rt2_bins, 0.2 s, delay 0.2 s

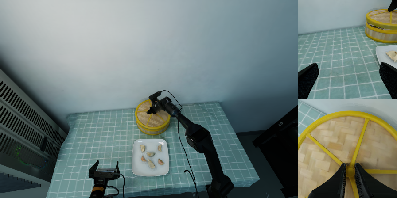R 509 -15 143, 45 25 -86, 48 -88 0, 15. L 172 272 152, 94 -10 -34, -14 -99 -9, 99. Camera -87 51 953, 65 -4 -75, -10 -99 -3

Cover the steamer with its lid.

0 128 128 125 126 130 128 255 128 128 128 128 128 128 0
